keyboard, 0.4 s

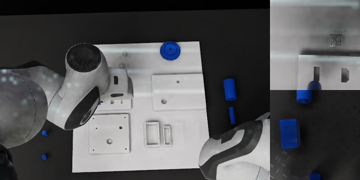R 296 981 160, 0 100 -1, 100 0 6, 52. L -105 938 296, -1 100 0, 100 1 6, 15. Camera 1006, 0 95 33, 100 0 0

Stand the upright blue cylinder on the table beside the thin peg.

R> a1 r12 w1 L> a46 s3 x6
